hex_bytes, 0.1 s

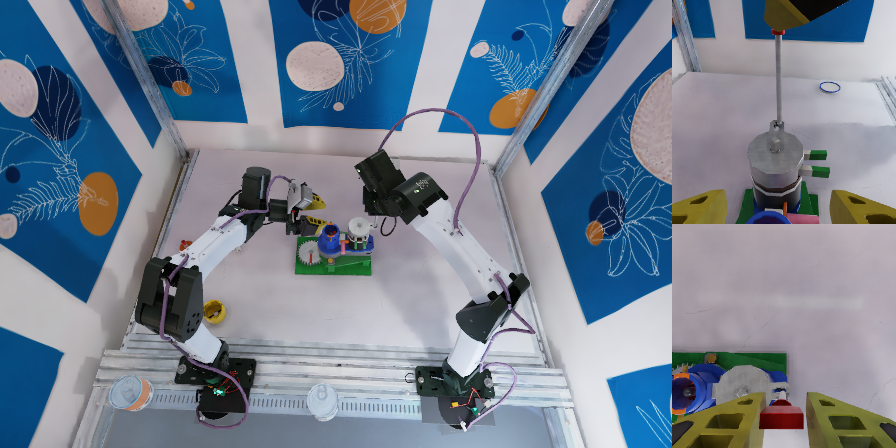R 127 683 520, 1 77 63, 100 -1 -1, 17. L -19 738 509, 97 23 8, 8 0 -100, 48. Camera 991, 2 84 55, 100 -3 0

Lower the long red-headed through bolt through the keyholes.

802802804800800800F878008008008008008007AC
